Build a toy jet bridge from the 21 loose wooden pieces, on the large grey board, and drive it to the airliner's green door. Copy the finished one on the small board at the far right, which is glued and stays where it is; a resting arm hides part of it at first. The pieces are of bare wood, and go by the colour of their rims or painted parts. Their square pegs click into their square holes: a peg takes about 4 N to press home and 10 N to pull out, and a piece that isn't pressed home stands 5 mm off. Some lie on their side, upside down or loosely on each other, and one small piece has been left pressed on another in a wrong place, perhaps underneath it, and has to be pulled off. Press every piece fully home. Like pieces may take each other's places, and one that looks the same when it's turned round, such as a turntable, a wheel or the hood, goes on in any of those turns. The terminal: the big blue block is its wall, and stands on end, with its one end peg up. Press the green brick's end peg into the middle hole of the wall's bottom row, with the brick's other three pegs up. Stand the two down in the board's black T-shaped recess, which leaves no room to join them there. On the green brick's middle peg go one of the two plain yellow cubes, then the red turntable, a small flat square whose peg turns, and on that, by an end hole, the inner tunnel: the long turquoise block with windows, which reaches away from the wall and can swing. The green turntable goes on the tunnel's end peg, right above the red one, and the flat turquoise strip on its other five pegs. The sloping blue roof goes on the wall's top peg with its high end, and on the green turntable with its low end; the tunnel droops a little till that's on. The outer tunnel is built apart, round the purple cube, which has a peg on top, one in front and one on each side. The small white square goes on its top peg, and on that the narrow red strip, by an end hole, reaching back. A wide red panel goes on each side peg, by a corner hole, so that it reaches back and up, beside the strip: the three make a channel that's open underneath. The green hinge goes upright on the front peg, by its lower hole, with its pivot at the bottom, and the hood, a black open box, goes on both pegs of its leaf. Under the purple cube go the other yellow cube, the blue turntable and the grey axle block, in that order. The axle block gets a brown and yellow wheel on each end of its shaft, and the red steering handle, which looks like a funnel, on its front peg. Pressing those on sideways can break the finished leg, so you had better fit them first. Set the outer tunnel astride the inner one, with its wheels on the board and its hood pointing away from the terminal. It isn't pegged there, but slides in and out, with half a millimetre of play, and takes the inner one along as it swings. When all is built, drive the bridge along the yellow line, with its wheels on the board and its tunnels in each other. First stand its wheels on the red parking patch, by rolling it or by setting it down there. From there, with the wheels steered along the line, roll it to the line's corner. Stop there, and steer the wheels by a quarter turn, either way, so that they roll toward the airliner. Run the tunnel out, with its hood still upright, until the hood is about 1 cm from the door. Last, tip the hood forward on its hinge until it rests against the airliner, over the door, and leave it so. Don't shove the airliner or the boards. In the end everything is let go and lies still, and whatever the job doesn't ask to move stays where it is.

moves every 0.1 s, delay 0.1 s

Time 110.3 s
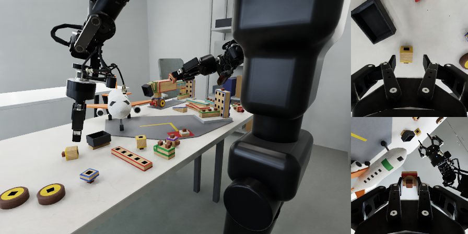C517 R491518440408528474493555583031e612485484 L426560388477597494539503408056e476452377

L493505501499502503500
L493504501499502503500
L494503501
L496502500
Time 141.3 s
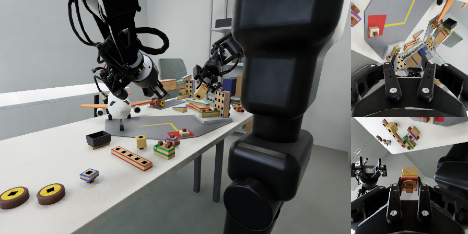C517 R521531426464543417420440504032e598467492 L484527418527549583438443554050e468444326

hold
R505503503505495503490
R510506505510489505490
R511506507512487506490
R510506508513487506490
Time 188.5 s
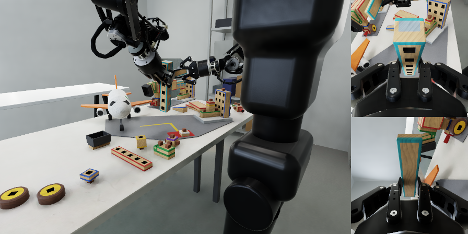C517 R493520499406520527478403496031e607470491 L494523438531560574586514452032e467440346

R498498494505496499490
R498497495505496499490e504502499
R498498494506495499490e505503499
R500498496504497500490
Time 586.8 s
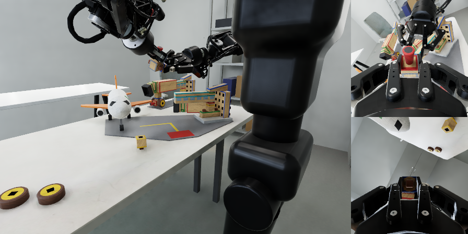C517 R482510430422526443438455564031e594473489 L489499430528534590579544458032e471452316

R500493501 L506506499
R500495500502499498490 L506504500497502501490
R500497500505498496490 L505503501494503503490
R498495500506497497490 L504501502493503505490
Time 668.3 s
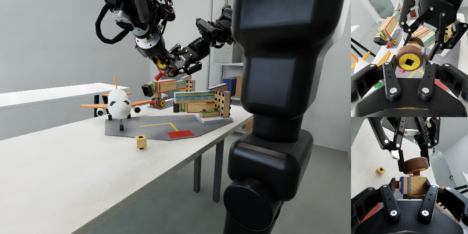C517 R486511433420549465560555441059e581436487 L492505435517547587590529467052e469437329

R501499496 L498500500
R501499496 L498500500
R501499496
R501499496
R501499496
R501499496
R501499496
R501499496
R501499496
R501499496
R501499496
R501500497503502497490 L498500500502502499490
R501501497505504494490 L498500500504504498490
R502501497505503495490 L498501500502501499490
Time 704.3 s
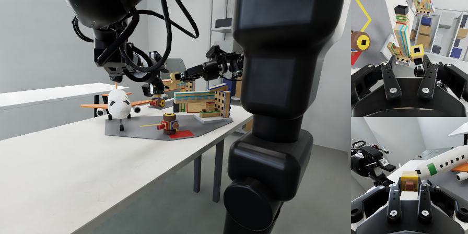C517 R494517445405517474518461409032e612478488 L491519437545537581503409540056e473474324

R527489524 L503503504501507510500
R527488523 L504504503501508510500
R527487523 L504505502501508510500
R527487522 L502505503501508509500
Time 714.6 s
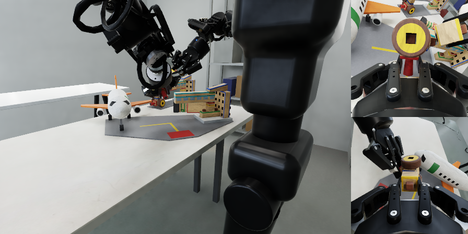C517 R491518440431568475561536430032e591457492 L489531439502559581587459527031e468464331

R501503500 L501495502
R503503500 L500495502
R504504500 L500494502
R503504500 L500494502
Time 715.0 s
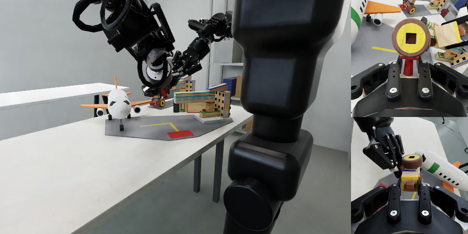C517 R491519440431568475561536430032e591457492 L488530439502559581587459527031e468463331

R502503500 L501495502
R502502500 L501496502
R502502500 L501496502
R502502500 L501496502
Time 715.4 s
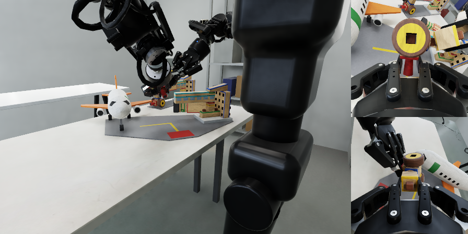C517 R491519441431568475561537430032e591458492 L488530439502559581587459527031e468463331

R502502500 L501497503
R502502500 L501497503
R502502500 L501497502
R502501500 L500498501
R501501499
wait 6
R500500500 L500501500
R499499500 L500502499
R498498499 L501504499
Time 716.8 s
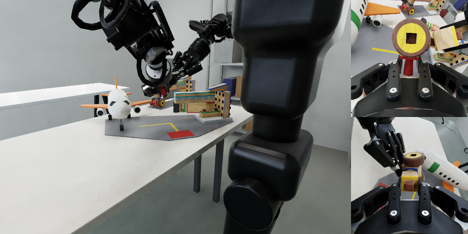C517 R491519441430568476561537430032e591457492 L488529439502558581587459527031e468463331

R497498499 L503505498
R497499499 L504505498
R498499499 L505504499
R500500498 L505502499
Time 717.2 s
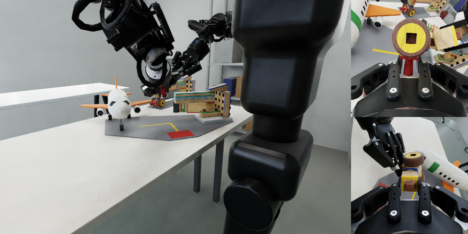C517 R491519441431568476561536430032e591457492 L488529440501558582587460527031e468463331

R501500498 L505501499
R501501498 L504500499
R502502498 L503498500
R502503498 L502498500
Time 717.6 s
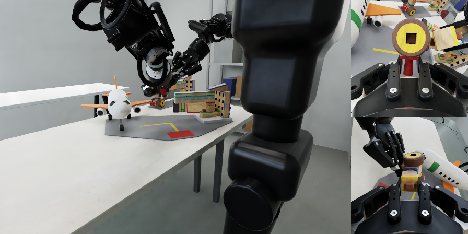C517 R491519441431568476561537430032e591458492 L488529439502559581587460528031e468463331

R503503499 L502498501
R503503499 L502498501
R503503499 L502498501
R502503499 L502499501
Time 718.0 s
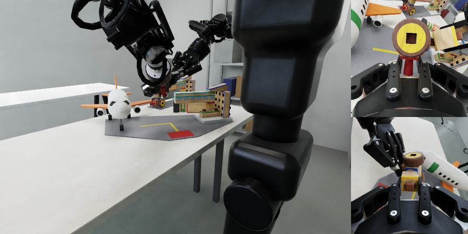C517 R491519441430567476560537430032e592458492 L488529439502559581587459527031e468463331

R502503499 L502499501
R502503498 L502499501
R502503498 L502499501
R502503499 L502499500
R502503499
R502503498
R502503499
R502503499
R502503498
R502503498
R503504499 L501499501
R504504498 L500499501
R503504498500502500490 L501499500500499498490
R503504498501503502490 L502499500500497496490
R503504497502504502490 L503500499499495496490
R503504497502504502490 L503500498499495496490
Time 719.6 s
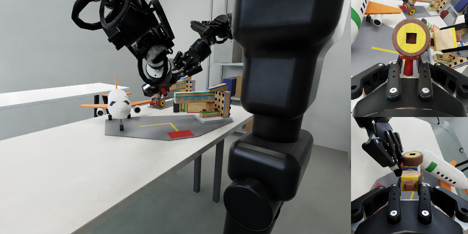C517 R491519442427565481556541428032e592460492 L488528439502559581585456531031e468463331

R503504496501503502490 L503501498498495496490
R502504496501503503490 L503501498498495496490
R502503497500501503490 L502502499499498497490
R502504497498499502490 L502504499500501497490
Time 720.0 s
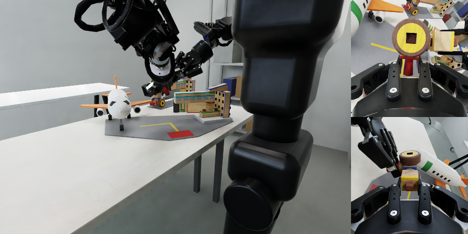C517 R490519442422561485550546426032e593463492 L490528439502560580580452535031e468463331

R502504498497498501490 L501504500501502497490
R502503499497497501490 L499505499502502498490
R502503499497497502490 L499505499502502497490
R502503498497498502490 L500505499501502497490
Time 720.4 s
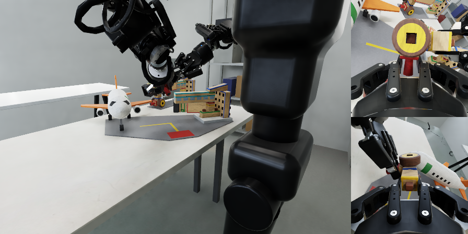C517 R490519442421558481550545427032e595463492 L490528440506556582580448530031e468464330

R502504498497498502490 L501505498500501497490
R502503498497497502490 L501505499501501497490
R502503498498498501490 L501505499501501497490
R501503499 L501504499
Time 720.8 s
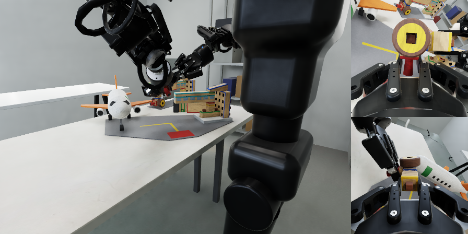C517 R490519441419554477551545426032e597463492 L491528440510554584578444527031e468465330

R501503498e496493501 L501504499
R501502498e495492501 L501504499
R501502498 L501503499
R501501498 L501503499
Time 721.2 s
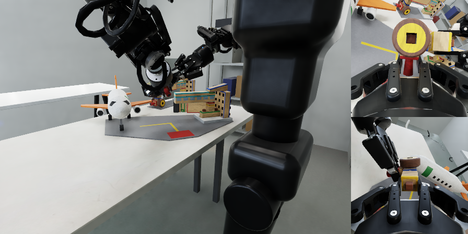C517 R490519441419554477551545426032e596462492 L491529440510554583578444527031e468465330

R501501498 L501502499
R500501498 L501502499
R500501498 L501502499
R500501498 L500502499
R500500498
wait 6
R499501498 L501499499
R499502498 L502497500
R499501498 L505496501
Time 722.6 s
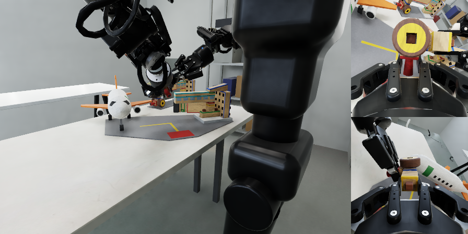C517 R490520441420555477551544426032e596462492 L491529439510555583578444528031e468465330

R499501499499501501490 L507494503
R499501499 L508493504502501499490
L508493505503502498490
R499500499498498501490 L508493505504504498490
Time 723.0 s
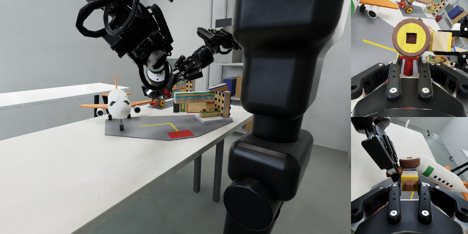C517 R490520441419554477550544426032e595462492 L491530439509556583577444530031e468465330

R500500499500497500490 L507493504503505500490
R501501500502498498490e494489501 L507493503500504502490
R500500500502500498490e493490500 L507492503
R500500500502502499490 L506491503500500500490
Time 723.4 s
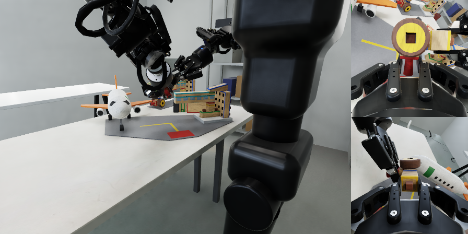C517 R490520441420555476552544427032e595461492 L491530439510556582579445528031e468465330

R501501498501501500490 L506493503502500499490
R500501499499500501490 L506493504504501499490
L506494504503502499490
L507493504502502499490
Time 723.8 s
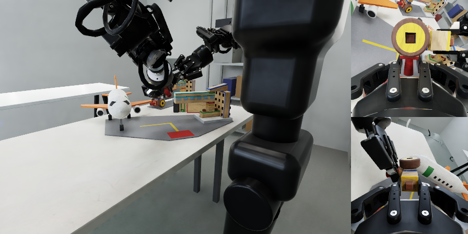C517 R490520440419555477551544427032e594460492 L491530439509556582578445529031e468465330

L507493504502502499490
L507493504503502499490
L507493504503502499490
L507493504502502500490
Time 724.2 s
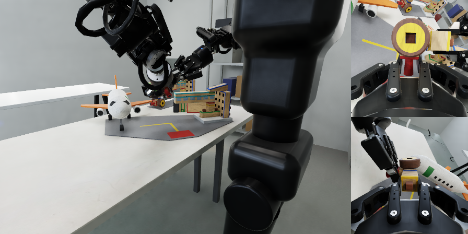C517 R490520440420555477551544427032e594460492 L491530439510556582578444529031e468465330

L507493504
L507493504502502500490
L507493504502502499490
L507493504502502499490
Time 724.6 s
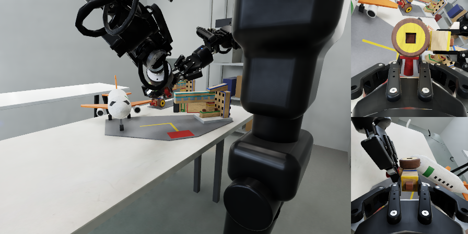C517 R490520440420555477551544427032e594460492 L491530439510556582578444529031e468465330

L507493504502502499490
L506493504502502500490
L506493504503502500490
L504494503502502500490
R500499500 L502496502501501500490
R501499501 L499498501
L497499501501500501490
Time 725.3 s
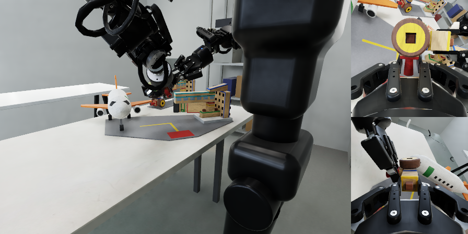C517 R490520440420555477551544427032e594460492 L491530439510556582578444528031e468465330

R500498501 L495500500500499501490
L495501499
L495501499
L495501499
L495501499
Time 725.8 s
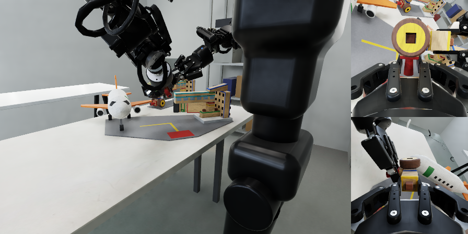C517 R490520440420555477551544427032e594460492 L491529439510556582578444528031e468465330

L495501499
L495501499
L496501499
L496501499
L496501499
L496501499
L497501499
L497501499
L497501499
L497501499
L497501499
L497501499
L497501499
L497501499
L497501499
R501500500 L497502499
R502499501 L496502499
L496502499
L495502499
L495503499
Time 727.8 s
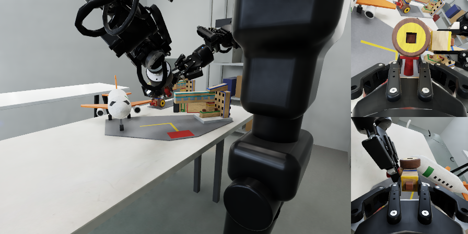C517 R490519441420555477551544426032e595460493 L491529439511555583578444527031e468465330

L495503499
L495503498
L495503498
L495503499
L495503499
L495503498
L495503498
L495503498
L495503498
L495503498
R500501500 L498501499
L500500500
L500500500500499500514
L499500500500500500512
L499501500500500500510
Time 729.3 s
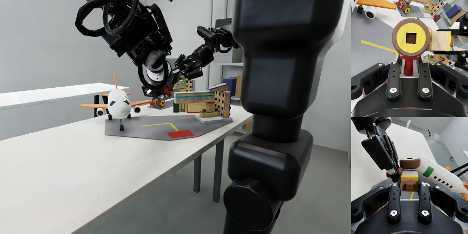C517 R491520440420555476552544427032e595460493 L490529440509555583578444528041e468465330

R498500501 L503502499
R498500501 L503502499
L503501499
R499500502 L504501499
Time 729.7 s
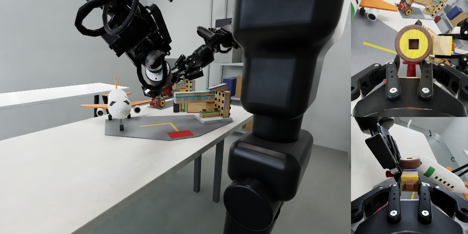C517 R491520440420555476552544427032e595461492 L490529440509555583578445528041e469464328

R498500500494503499490 L502493487
R498501498489505498490 L499485474
R497500497489505499490 L496485474
R497500497488505498490 L497481477500503503506
R497500497486506497490 L501475477500507506506
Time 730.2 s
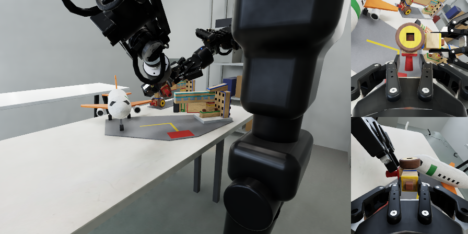C517 R490521439420554473547530417032e596463492 L491522431511555583579445526043e470458321

R498499498490505498490 L498479483500505506500
R498500498489505498490 L500483495501508508500
R497499497485507497490 L505483502501512511500
R497500498483508496490 L506483506501513513500
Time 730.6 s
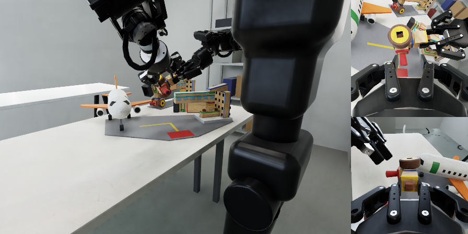C517 R489521438420552470539508408032e597467492 L492515427515557581589457514046e471451317

R497500498483508496490 L506485507501513514500
R497500499483508497490 L506488507501514514500
R497500498483508497490 L507489507501514514500
R497500499483508496490 L505492507501513514500
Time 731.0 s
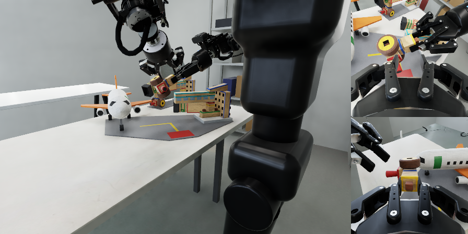C517 R489522438419549468529486405032e599471491 L495511428518559579596474498046e470448319

R497499500483508497490 L505493507501513514500
R497499501483508497490 L504494506501512514500
R498501501483508497490 L503494506501512515500
R497500501483509497490 L503495505501512515500
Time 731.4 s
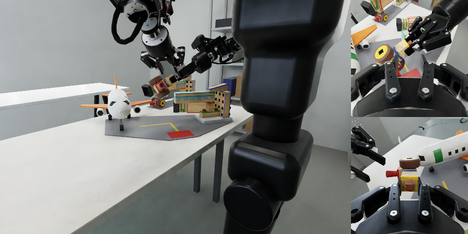C517 R488522439417545466517462409032e601475489 L496509430519562576598495481046e469447322

R498500502483509497490 L504496505501512515500
R498499503483509497490 L503497505500511515500
R498500504483509497490 L503497505500511515500
R498500504484509498490 L502497504501512515500
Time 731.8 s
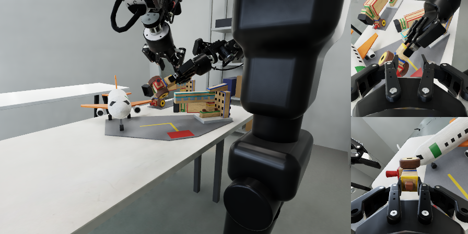C517 R487523440415541466503440420032e603479488 L497508432516565574593516466046e469445326

R499501504484509498490 L502498503500511515500
R500500502490505499490 L500500504500510515500
R499499501497501500490 L501500505501511516500
R498497500 L500502503500510516500
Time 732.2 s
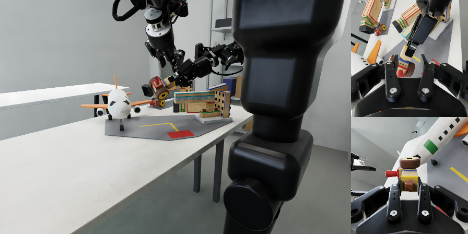C517 R488524441413538467496430429032e605482486 L497509433512568573580537453046e468442329

R499497500 L500503503500510516500
R499497500 L499504504500510516500
R499497500 L499505504500510516500
R499498500 L501506504500507511500
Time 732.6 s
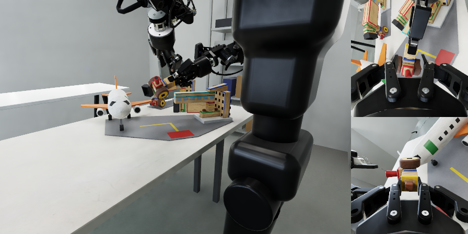C517 R487524441413538467496430429032e605482486 L495511434505569572561555443046e467441334

L502506504500504506500
L501506505500503504500
L500506505500502504500
L500507505500502504500
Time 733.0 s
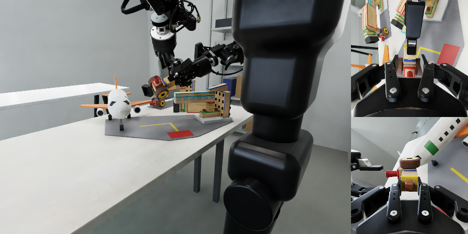C517 R487523441413538467496430429032e605482486 L495514436503569572555559441046e467441337

L500507504499502504500
L500504502e501494508
Le501493504
hold
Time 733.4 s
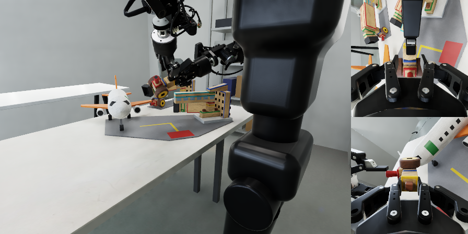C517 R487523441413538467496430429032e605482486 L495515436502570571553560440046e467441339

hold
hold
L502506506
L503511510500501500500
L504512509
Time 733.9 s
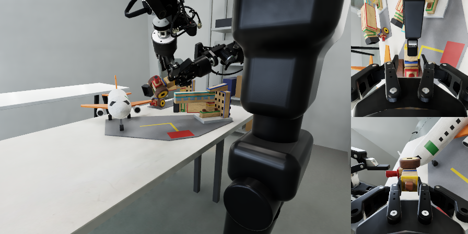C517 R487523441413538467496430429032e605482486 L496517439502570572552560440046e467441342

L502510508
L502508507e501497514
L502507506e502495513
L501505506501501501500
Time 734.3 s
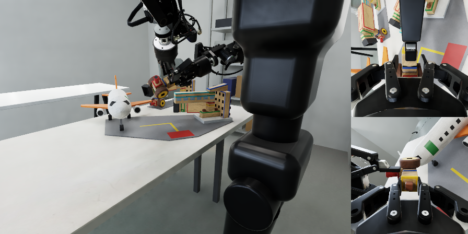C517 R487523441413538467496430429032e605482486 L496520441502570571552560439046e467442346

L500503504
L501504503
L501505504e502496510
L501506504e502495511
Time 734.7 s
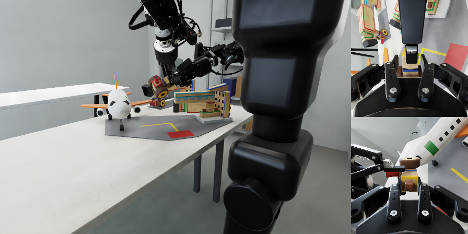C517 R487523441413538467496430429032e605482486 L497522443503569572552561440046e467442349

L500502503499500501460
L500500501500500501460
L500500500500500501465
L500500500500500500469
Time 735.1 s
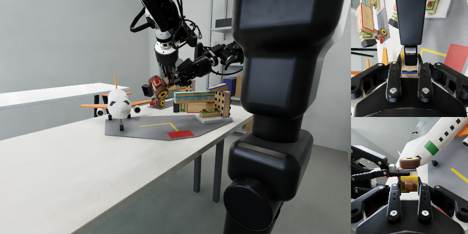C517 R487523441413538467496430429032e605482486 L497523444502569572552561440031e467441351

L500500500500500500469
L500500500500500500469
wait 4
R500500500500500500514
R500500500500501500511
R511493508502500500540
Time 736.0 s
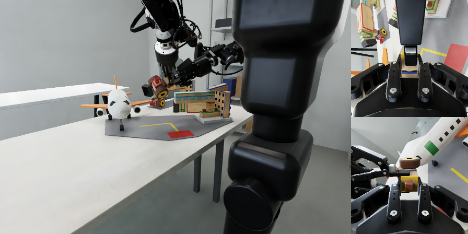C517 R488523441413537467497430429046e607480487 L497523444502570572552561440031e468441351

R522486516504499500540
R519488518504500500536
R510492525508498499517
R504493532513496498507
